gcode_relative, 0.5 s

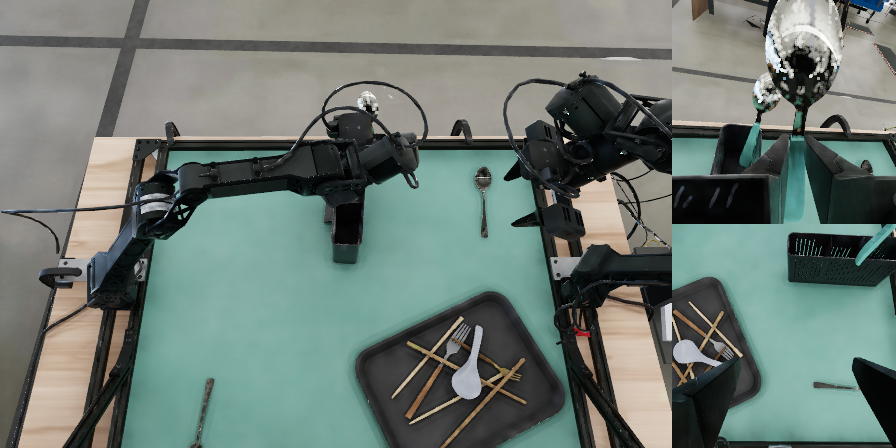R 78 -266 296, -1 53 -85, 100 0 -2, 80. L 237 -43 236, 82 -26 -52, -12 -95 29, 10. Camera -298 21 1016, 42 0 -91, 0 -100 -1

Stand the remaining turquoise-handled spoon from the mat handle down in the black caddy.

T2 G91 G1 X64.8 Y32.9 Z30.4 A10.6 B-9.0 C2.7 S0.0
